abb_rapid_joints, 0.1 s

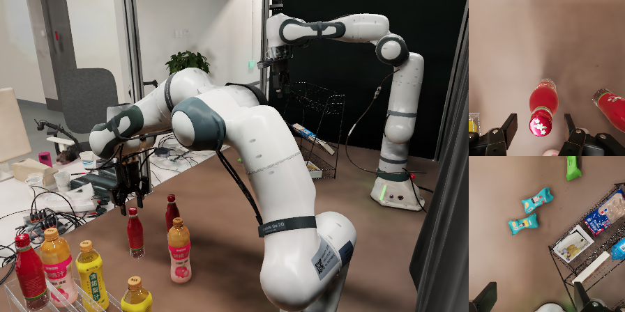R joints 9 -1 1 -93 -2 83 5, 499 -444 443, -17 -5 -98, 6 -100 4, 88. L joints -7 29 -8 -92 5 120 -7, 665 376 182, -2 1 -100, -15 -99 0, 60. Camera -169 1082 762, 49 -80 -35, -85 -53 0
T_ROB_R: MoveAbsJ [8.6,-0.8,1.4,-93.0,-1.5,82.9,5.2], vmax, fine, tool0;
T_ROB_R: g_MoveTo 87.6;
T_ROB_L: MoveAbsJ [-6.9,29.0,-8.3,-91.6,5.3,119.7,-7.4], vmax, fine, tool0;
T_ROB_L: g_MoveTo 60.2;

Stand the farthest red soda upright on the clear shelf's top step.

T_ROB_L: MoveAbsJ [-6.8,28.7,-8.3,-93.9,5.4,122.5,-7.5], vmax, fine, tool0;
T_ROB_L: g_MoveTo 54.9;
